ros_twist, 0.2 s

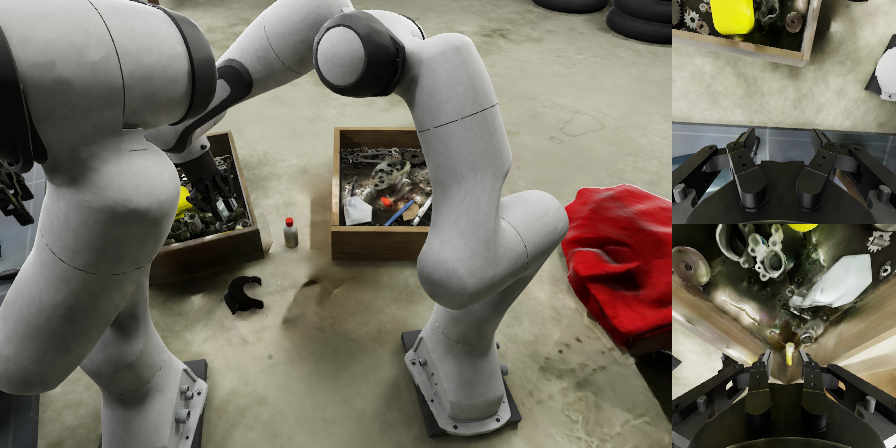R 385 162 131, -22 -27 -94, 83 -55 -3, 32. L 292 503 273, 0 0 -100, -94 -34 -1, 70. Camera -356 -4 794, 70 -10 -71, -14 -99 0

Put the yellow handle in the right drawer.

right_twist: {linear: {x: 0.002, y: 0.000, z: 0.001}, angular: {x: 0.02, y: -0.02, z: -0.01}}
right_gripper: {position: 0.033}
left_twist: {linear: {x: 0.000, y: 0.000, z: 0.000}, angular: {x: 0.00, y: 0.00, z: 0.00}}
left_gripper: {position: 0.070}
